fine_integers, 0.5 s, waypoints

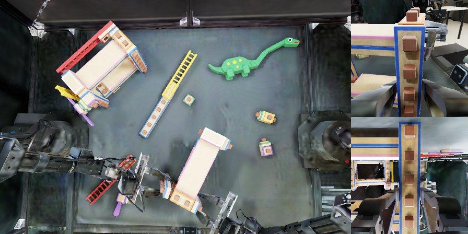R -186 -16 107, 44 87 -21, -89 45 0, 31. L -142 75 113, -29 -93 -21, -95 30 -3, 29. Camera -6 5 862, 10 6 -99, 0 -100 -6
-18596,-1560,10741,-9703,15718,7825,3080,-14161,7467,11309,10931,-15271,9178,2874

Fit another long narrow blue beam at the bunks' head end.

-18593,-1565,10754,-9715,15712,7820,0,-14019,6901,11225,9962,-14716,8724,0
